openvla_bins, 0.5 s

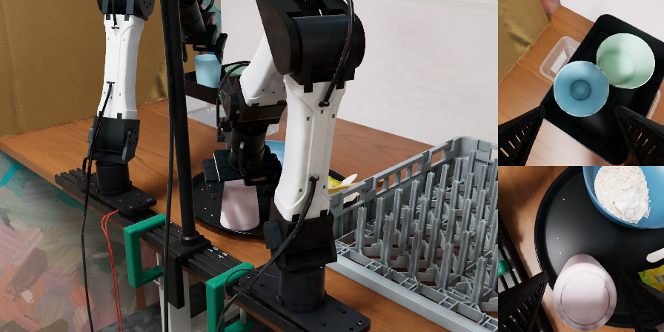R -19 47 1097, -12 60 79, 97 -11 23, 93. L -120 -282 1536, 16 56 81, 96 9 -25, 94. Camera 546, -1 -92 -40

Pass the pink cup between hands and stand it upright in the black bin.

128 127 128 129 129 128 145 143 131 84 100 140 93 255
